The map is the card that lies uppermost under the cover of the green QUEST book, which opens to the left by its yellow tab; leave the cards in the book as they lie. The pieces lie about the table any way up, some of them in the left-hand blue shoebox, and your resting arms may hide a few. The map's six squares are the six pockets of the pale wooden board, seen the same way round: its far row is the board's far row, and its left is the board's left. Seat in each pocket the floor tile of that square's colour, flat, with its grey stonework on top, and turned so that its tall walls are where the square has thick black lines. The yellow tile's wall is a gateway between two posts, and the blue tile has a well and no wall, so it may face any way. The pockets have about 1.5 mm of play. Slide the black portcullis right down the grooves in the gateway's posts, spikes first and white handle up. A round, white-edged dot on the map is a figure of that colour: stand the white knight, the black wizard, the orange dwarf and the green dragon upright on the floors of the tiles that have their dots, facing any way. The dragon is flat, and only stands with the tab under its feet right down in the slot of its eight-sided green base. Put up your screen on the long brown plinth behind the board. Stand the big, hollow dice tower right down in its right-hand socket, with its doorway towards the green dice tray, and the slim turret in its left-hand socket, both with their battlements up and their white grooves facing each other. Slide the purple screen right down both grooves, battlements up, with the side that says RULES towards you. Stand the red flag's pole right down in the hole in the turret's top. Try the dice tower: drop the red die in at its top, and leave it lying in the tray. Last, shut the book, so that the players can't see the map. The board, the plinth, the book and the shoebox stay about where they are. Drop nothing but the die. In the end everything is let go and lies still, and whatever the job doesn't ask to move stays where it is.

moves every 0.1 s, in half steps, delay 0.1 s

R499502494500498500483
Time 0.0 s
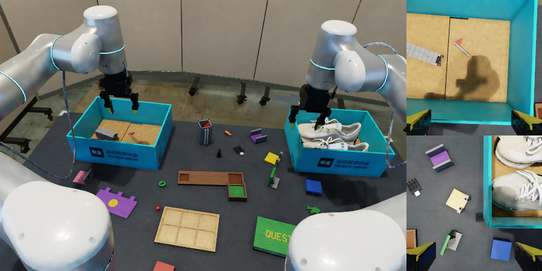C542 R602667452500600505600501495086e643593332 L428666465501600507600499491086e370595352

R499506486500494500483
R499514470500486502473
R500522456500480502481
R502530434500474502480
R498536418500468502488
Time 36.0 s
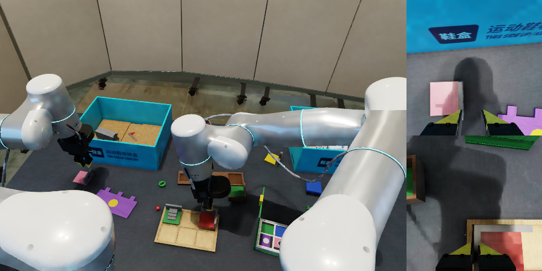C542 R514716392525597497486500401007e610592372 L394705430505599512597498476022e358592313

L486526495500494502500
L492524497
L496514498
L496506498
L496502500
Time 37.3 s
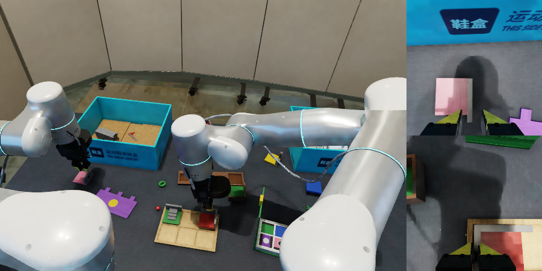C542 R514717392525597497486500401007e609592372 L391710429503599513598500480022e357594313

R500518500
R502516500
R500514500
R500508500
hold
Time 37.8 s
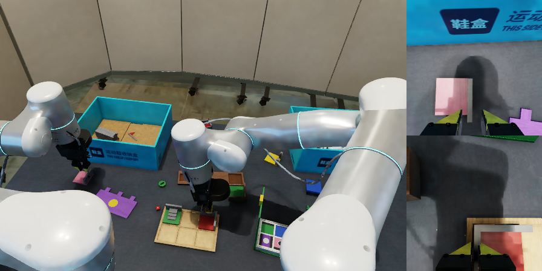C542 R514720392525597497486500401007e608593373 L391710429503599513598500480022e357594313

hold
hold
R500502500498500498514
R500502500498500498509
R500502500500500500506
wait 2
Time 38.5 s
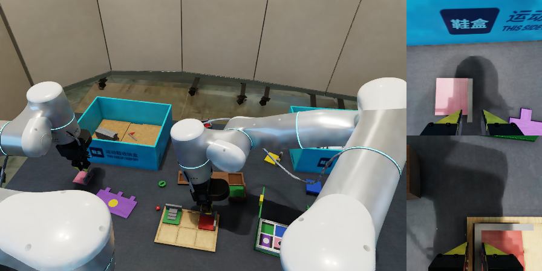C542 R514721392525597496486500401016e607593374 L391710429503599513598500480022e357594313

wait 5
L500506500
L500512502
L500530502
L502542502
L504546500
L504542502
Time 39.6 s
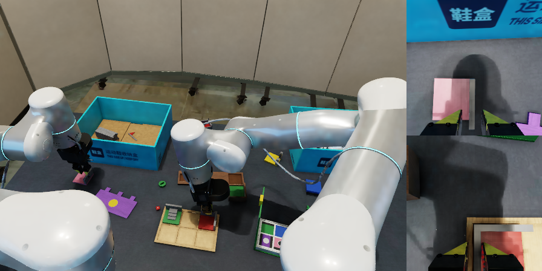C542 R514721392525597496486500401016e608593374 L390715429503599513598500480022e357597314

L502530504
L502520502
L502508502500500502478
L502504502500500502478
L504500504500500500491
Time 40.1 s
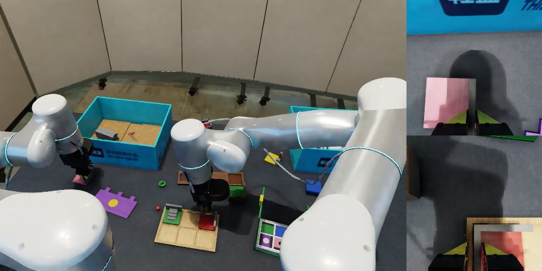C542 R514721392525597496486500401016e608593374 L390721429502599513598500481008e356601316

L504500502500500500494
L504500502500502500494
L504500502500502500494
hold
hold
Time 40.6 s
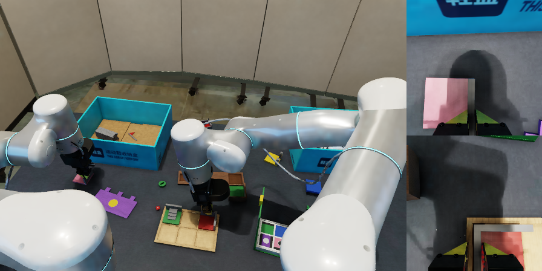C542 R514721392525597496486500401016e608593374 L391721430502599513598501480007e356601316

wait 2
R498492500 L502492500
R498484500 L500484500
R496466502500502500500 L506464497
R496454502500504500500 L510448495500504500494
R505450508504514500516 L527438483500512500494
R517454510506522499516 L542438474500518500493
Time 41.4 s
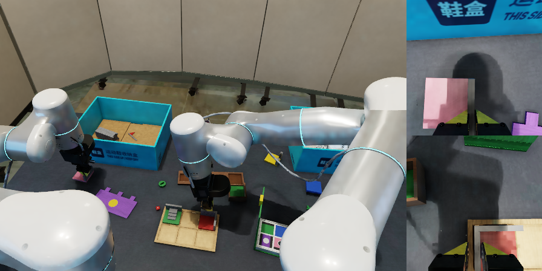C542 R515714392526596495482500402019e610591371 L393714428502599512597501477007e357596315

R536450515508530497527 L563440462500526500494
R546444518512540495519 L574440455500530502494
R554446523514548495527 L589450443500536500494
R561448524515554493519 L603460438498542500494
R571462528517560492519 L612478427498544500494
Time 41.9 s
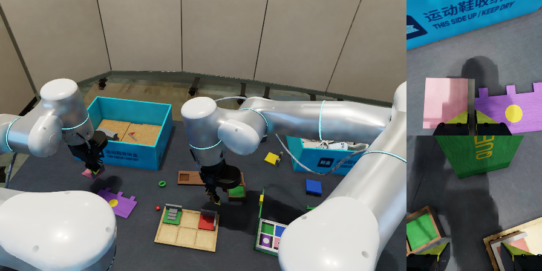C542 R526702396529596495448511415060e618586363 L409701418504599510588501453007e359586309

R573472529519562492510 L620486427498548500494
R581486529519562490505 L623494420498550500494
R581494531519562490500 L621496422498550500494
R581498531521564490500 L625498422498550498494
R583500532521564488500 L623498422500550498494
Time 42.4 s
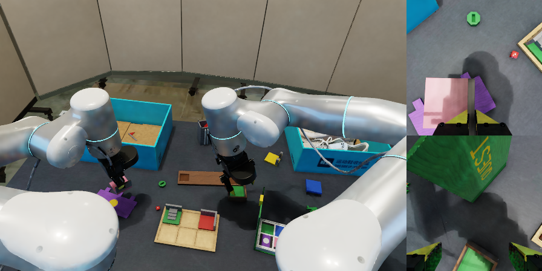C542 R544697403533594494412528461074e626580352 L437699400507600506561501421007e360583311

R583500530521562488500 L621498422500550498493
R583500530523564490500e517494470 L623498422500550498493
R585500530523564490500e517496472 L623502422500550498493
R583500530523562490500 L623508420500552496493
R583500532523562488500 L614522427500548496493
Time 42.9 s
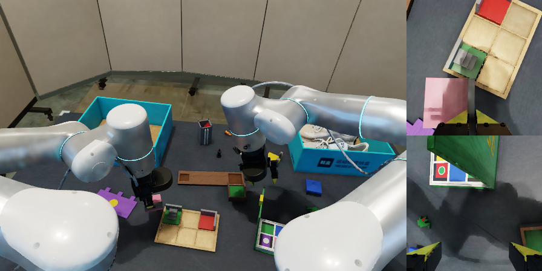C542 R564697411538592493411538524074e629576345 L465700382510599503522500403007e362584324

R583500532525562488500 L604534434500542496493
R585500532525562488500 L587542444500536496493
R585500530525562488500 L572546451498530498493
R585502532527562487500 L547544465498520498493
R585504532527562487500 L534540479500514498494
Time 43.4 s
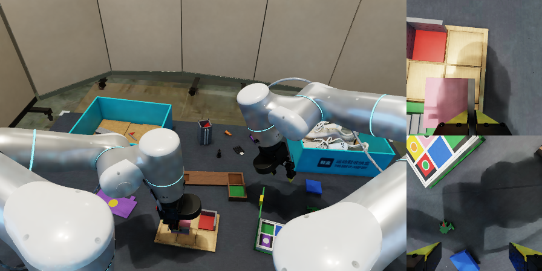C542 R584697418543590491445533577074e630574342 L487709368513599499490501400007e368593346

R587512530527560487500 L513534489
R587520532529560487500 L506526495
R579534529527554487500 L500514500
R571544526523550490500 L500506502
R558544521519540492500
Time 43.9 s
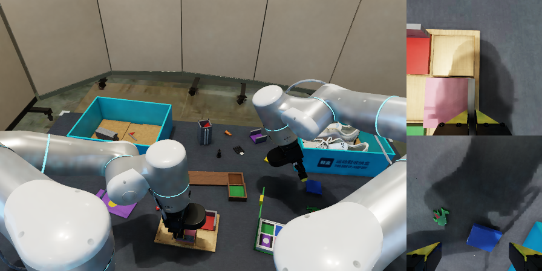C542 R604702426547588490497512599074e631576342 L490715366513599499486500401007e371597353

R552540519515534493500
R537536513512524495500
R527534510508514497500
R516528502502506498500
R508524499
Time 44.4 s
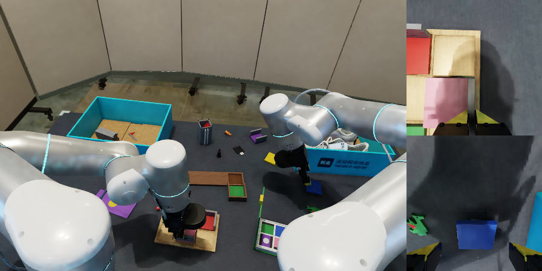C542 R614711429549586490521500598074e631581345 L490716366513599499486500401007e371597353

R502514500
R500506500
hold
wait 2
L500506500
L500512500
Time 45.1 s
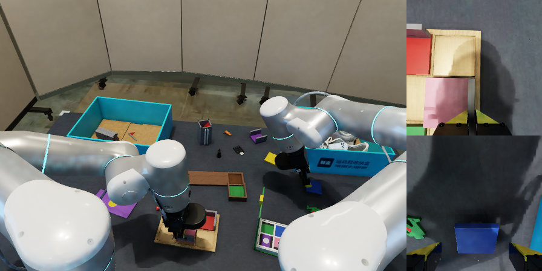C542 R615713429550586489521500598074e631583346 L490716366513599499486501401007e371598353

L500516498
L500516498
L500516498
L500514500
L500508500
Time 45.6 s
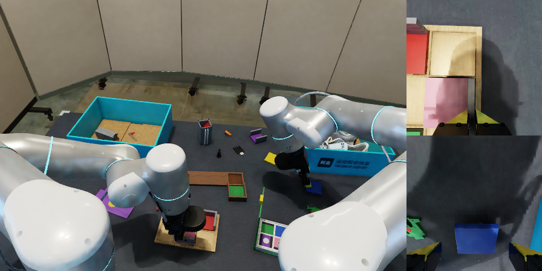C542 R615713429550586489521500598074e631583346 L490719366513599499486501401007e371600354

hold
hold
hold
L500500500500500500514
L500500500500498500509
L500500500500498500506
